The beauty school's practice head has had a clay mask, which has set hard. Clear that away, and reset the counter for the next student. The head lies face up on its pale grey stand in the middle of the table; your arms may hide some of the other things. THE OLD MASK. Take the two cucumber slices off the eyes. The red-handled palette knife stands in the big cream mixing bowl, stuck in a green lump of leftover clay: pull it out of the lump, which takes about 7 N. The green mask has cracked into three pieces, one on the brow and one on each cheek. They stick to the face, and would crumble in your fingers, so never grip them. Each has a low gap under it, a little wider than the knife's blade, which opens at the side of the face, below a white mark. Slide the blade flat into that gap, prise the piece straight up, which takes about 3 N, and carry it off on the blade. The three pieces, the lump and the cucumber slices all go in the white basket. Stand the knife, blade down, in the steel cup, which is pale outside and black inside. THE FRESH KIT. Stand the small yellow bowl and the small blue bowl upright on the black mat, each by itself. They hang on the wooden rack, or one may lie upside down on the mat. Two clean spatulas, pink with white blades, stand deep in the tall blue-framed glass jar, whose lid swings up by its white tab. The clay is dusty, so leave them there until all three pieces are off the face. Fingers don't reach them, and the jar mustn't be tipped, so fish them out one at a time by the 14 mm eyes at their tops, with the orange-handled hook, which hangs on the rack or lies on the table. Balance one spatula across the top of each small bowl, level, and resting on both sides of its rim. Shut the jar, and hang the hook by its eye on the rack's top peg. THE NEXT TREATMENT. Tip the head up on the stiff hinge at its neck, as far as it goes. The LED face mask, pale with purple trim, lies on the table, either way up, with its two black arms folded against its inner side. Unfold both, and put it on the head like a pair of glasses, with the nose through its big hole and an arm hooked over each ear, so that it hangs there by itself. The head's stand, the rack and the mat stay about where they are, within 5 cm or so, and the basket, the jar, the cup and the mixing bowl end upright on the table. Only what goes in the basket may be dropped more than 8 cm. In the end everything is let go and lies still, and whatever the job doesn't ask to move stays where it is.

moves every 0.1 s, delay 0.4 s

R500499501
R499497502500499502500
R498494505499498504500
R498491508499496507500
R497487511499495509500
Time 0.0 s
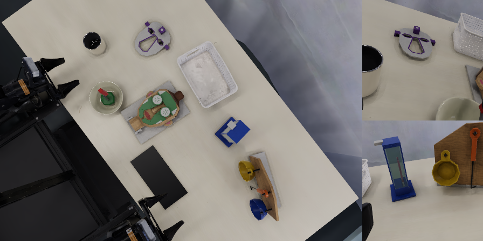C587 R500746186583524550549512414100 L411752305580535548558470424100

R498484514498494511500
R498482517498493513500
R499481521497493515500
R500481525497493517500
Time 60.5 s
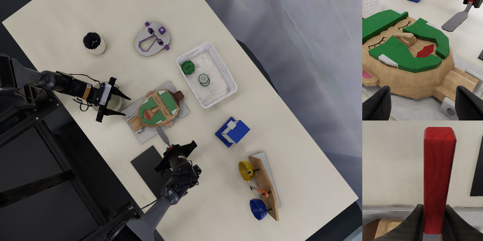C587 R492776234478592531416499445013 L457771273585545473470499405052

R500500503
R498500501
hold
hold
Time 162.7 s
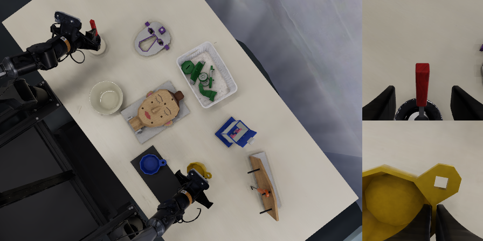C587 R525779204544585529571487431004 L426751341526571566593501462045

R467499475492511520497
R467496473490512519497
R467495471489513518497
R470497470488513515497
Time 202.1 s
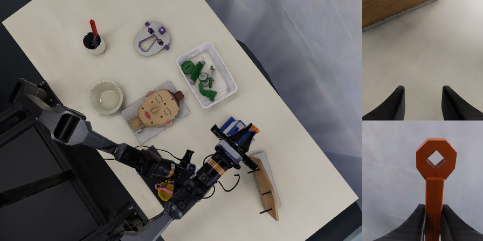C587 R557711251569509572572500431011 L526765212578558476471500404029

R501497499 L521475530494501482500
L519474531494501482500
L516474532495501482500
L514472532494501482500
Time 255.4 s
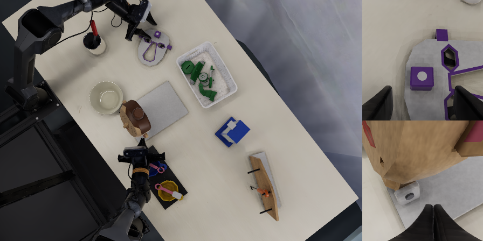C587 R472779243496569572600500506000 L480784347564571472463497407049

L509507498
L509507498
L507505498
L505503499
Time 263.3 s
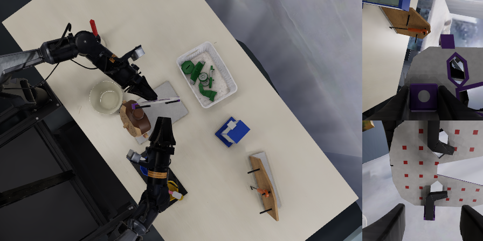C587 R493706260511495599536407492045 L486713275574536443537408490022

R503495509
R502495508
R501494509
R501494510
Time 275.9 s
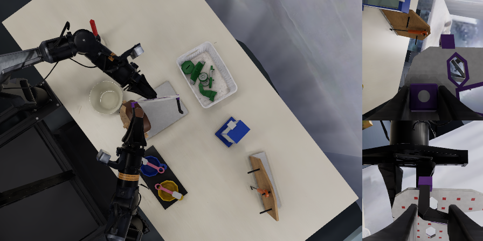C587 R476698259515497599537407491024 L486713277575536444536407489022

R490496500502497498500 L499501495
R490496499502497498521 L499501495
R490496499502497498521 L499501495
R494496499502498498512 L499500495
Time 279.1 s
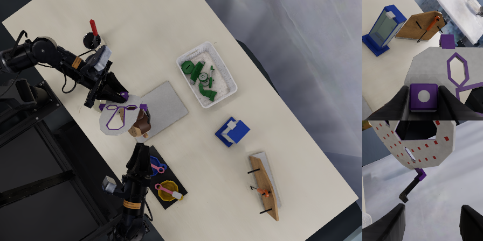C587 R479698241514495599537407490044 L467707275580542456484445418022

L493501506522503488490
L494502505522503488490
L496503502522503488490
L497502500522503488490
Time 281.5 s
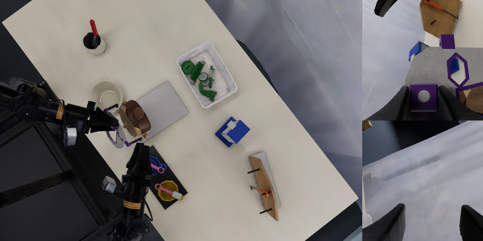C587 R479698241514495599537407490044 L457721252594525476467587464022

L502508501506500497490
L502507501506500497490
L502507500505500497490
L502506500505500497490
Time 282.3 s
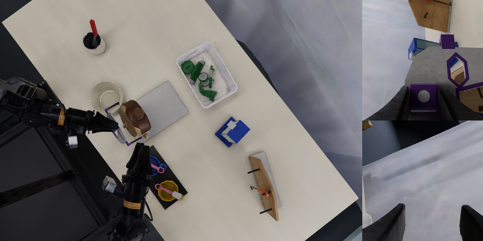C587 R479698241514495599537407490044 L455728252594525478471594481022

L503498501
L503498502
L502499502
L501499501
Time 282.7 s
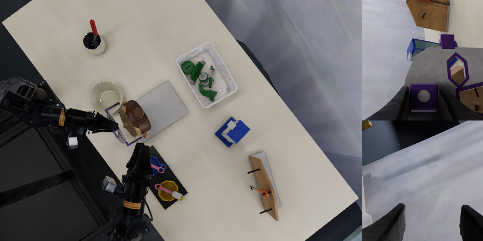C587 R479698241514495599537407490044 L455729251594525477471594483022

hold
hold
hold
hold
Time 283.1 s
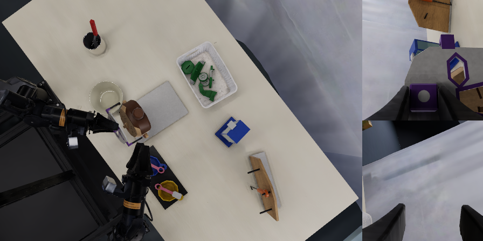C587 R479698241514495599537407490044 L456729251595523478473595483022

L504503504
L508507507
L510510509
L510511508500502501490
L506513505
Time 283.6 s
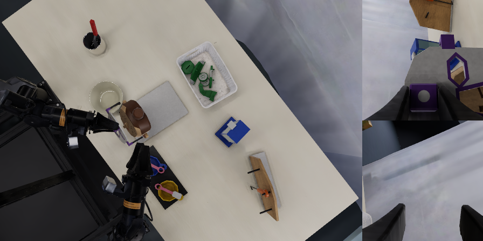C587 R479698241514495599537407490044 L456729252595523478473595483022

L503515502
L503515502
L504514503
L506511505
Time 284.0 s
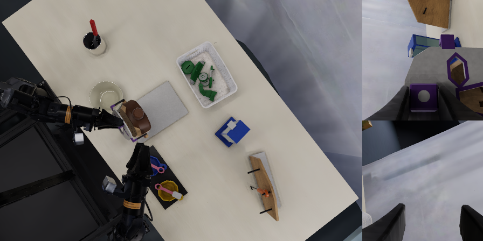C587 R479698241514495599537407490044 L459732255594524477472595484022

L507510505
L504510503
L501509501
L499508500
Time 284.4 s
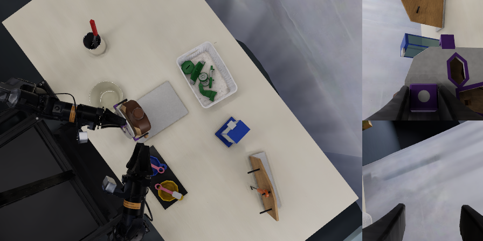C587 R479698241514495599537407490044 L460738255594525477471594484022

L499507499
L498507499
L498507498
L498505499
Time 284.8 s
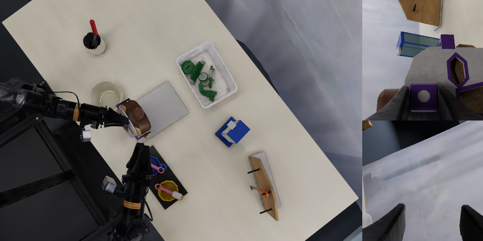C587 R479698241514495599537407490044 L461741256594525477471594484022

L499502500
hold
hold
hold
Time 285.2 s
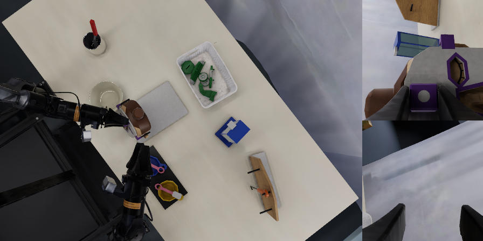C587 R479698241514495599537407490044 L461744256594524477472595485022

L500501500499499500519
L500501501499499500519
L500501501500500500515
hold
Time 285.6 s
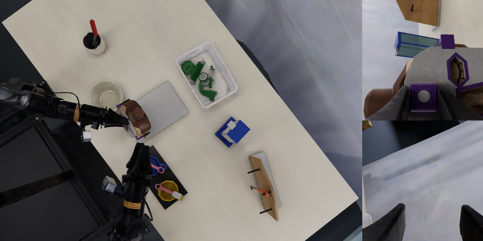C587 R479698241514495599537407490044 L460744256594524477472595484022

hold
hold
hold
hold
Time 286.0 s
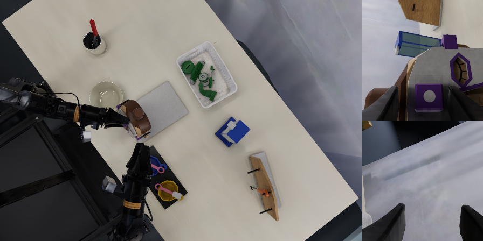C587 R479698241514495599537407490044 L460744256595523477473595483039

hold
L493499501
L488498503
L485496504
L490496503
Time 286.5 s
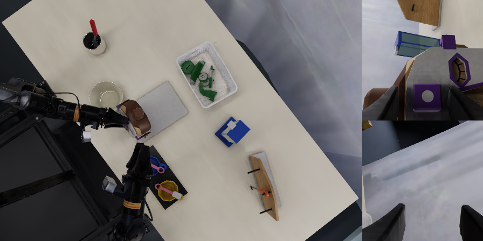C587 R479698241514495599537407490044 L460744256594523477473595483039

L491496502
L492496502
L491496502
L490496502
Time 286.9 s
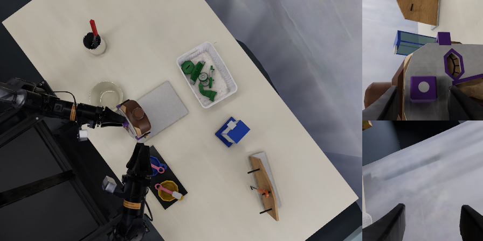C587 R479698241514495599537407490044 L457744257594524477472595484039

L490496501
L491497501
L494498501
L497498500
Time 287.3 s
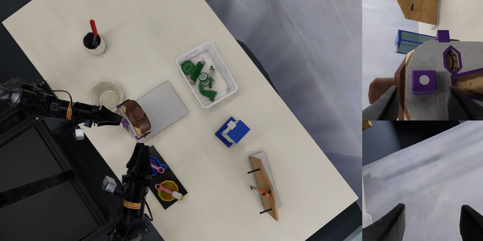C587 R479698241514495599537407490044 L454743258594523477472595484039

L498498500
L499498500
L499498500
L499498500
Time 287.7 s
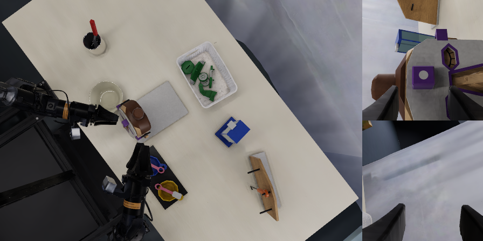C587 R479698241514495599537407490044 L452743258594524477472595484039

hold
hold
hold
hold
hold
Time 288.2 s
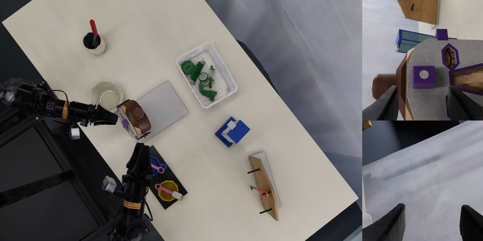C587 R479698241514495599537407490044 L452742258594523477473595484039

hold
hold
hold
hold
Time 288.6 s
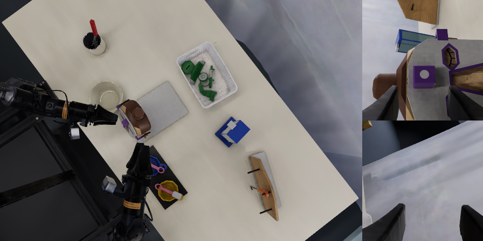C587 R479698241514495599537407490044 L452742258594523477472595484039

hold
hold
hold
hold
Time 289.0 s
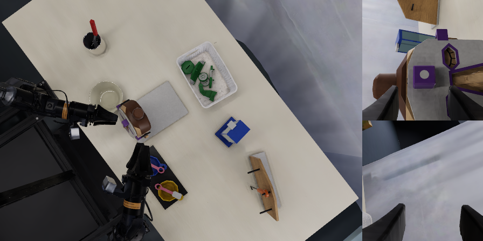C587 R479698241514495599537407490044 L452742258594523477472595484039

hold
hold
hold
hold
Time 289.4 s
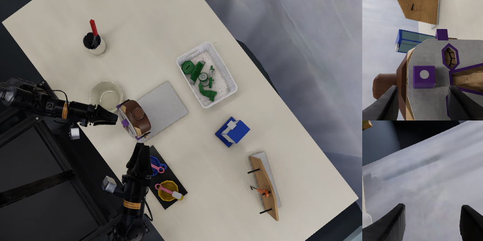C587 R479698241514495599537407490044 L452742258594523477472595484039

done
